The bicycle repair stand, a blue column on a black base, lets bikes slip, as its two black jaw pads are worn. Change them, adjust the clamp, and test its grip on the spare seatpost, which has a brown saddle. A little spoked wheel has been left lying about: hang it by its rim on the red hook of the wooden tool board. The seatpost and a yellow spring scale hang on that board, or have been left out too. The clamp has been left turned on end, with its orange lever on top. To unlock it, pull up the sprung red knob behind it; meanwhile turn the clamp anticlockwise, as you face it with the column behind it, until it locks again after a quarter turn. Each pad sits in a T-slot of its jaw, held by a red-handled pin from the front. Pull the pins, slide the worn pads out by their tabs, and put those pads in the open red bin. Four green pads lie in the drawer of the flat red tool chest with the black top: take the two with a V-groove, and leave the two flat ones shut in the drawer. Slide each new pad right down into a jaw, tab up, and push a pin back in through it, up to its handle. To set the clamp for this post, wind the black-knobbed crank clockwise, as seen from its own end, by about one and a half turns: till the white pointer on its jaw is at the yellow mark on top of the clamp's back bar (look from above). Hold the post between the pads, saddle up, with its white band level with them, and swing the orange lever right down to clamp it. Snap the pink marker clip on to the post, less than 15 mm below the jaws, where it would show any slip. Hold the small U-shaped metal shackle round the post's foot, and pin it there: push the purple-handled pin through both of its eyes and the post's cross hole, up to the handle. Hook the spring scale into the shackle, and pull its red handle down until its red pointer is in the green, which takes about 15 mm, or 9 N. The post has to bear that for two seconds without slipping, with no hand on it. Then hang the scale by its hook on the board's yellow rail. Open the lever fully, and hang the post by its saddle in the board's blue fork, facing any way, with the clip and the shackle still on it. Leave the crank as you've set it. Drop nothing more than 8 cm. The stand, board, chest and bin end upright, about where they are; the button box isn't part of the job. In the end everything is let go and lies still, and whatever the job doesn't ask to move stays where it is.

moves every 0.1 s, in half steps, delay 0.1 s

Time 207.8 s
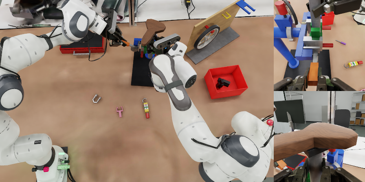C566 R515715424458525587590500543028e573685267 L481730424568573494492499400019e375659326

L486552501498500468490
L491558499498500468490
L498558499498500468490
L508556498498500468490
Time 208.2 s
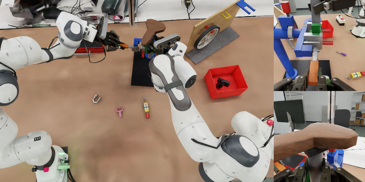C566 R515715424458525587590500543028e573685267 L479738425584554493492500400020e368662330

L515554498498500468490
L524554498499500467490
L530550497499500467490
L537544497496498467490
